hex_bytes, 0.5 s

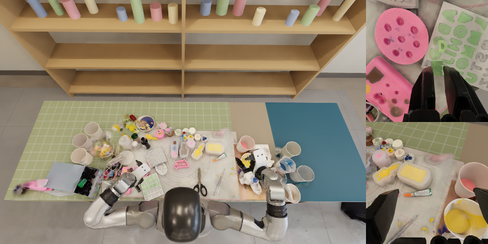R 288 814 239, -30 61 73, 94 5 34, 81. L -205 961 159, 20 97 17, 65 0 -76, 11. Camera 1024, 1 89 45, 100 -1 0

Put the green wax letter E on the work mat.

8008008008008008000008098008158008277F7FFF
